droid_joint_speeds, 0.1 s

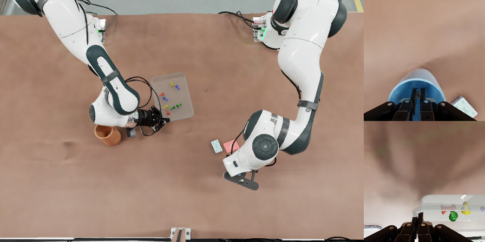R joints 29 41 2 -106 77 135 46, 489 -58 30, -16 73 -67, -98 -21 0, 4. L joints -19 54 -5 -63 6 117 -3, 717 246 88, 0 0 -100, -36 -93 0, 10. Camera 866 32 1037, -35 -2 -94, 0 100 -2

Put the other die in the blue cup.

[0.00, 0.00, 0.00, 0.00, 0.00, 0.00, 0.00, 1.00, 0.01, 0.03, 0.00, 0.02, 0.00, 0.01, 0.01, 1.00]
